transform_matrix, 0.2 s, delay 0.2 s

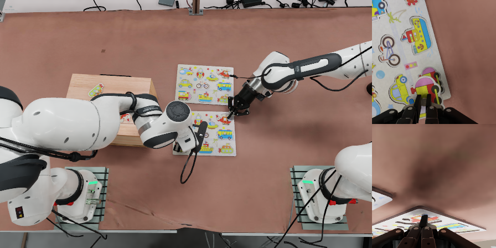R 323 -154 17, -54 54 -65, -71 -70 1, 0. L 186 77 84, -2 0 -100, -96 29 2, 12. Camera -52 39 1041, 31 2 -95, 0 -100 -2
right matrix: 0.448 -0.713 -0.539 0.323 -0.466 -0.701 0.539 -0.154 -0.763 0.010 -0.647 0.017; gripper: 0.000
left matrix: -0.295 -0.955 -0.015 0.186 -0.955 0.295 0.003 0.077 0.001 0.016 -1.000 0.084; gripper: 0.012

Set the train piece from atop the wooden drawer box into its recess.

right matrix: 0.447 -0.716 -0.536 0.327 -0.461 -0.698 0.548 -0.144 -0.767 0.003 -0.642 0.000
left matrix: -0.243 -0.970 -0.021 0.178 -0.970 0.244 -0.006 0.072 0.011 0.019 -1.000 0.043; gripper: 0.000
